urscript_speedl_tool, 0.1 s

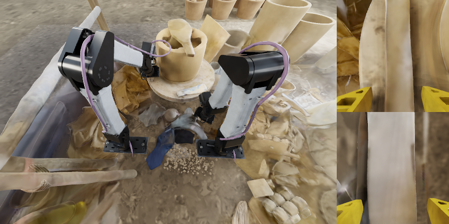R 205 666 306, 9 96 26, 87 5 -49, 65. L -125 508 547, -1 82 57, 100 -1 2, 50. Camera 737, -3 89 46, 100 3 0

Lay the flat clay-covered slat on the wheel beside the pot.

speedl(in_tool([0.007, 0.004, 0.003, 0.00, 0.00, 0.00]), a=5) # right
rq_move(76) # right
speedl(in_tool([0.004, 0.000, 0.003, 0.00, 0.00, 0.00]), a=5) # left
rq_move(119) # left
